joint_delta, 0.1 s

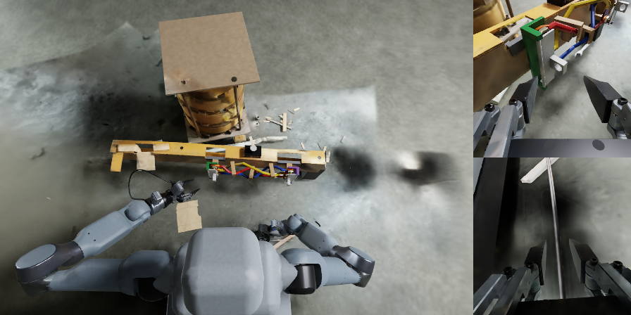R joints -64 37 -24 86 12 4 -45, 137 -130 64, -16 70 -69, 96 -4 -26, 29. L joints 38 -1 40 -120 -55 -10 10, 371 162 365, 51 -71 -48, -81 -59 0, 54. Camera 57 -22 1546, 36 -2 -93, -2 -100 1

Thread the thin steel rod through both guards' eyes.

R500516498487479506496501 L500500500500500500500501
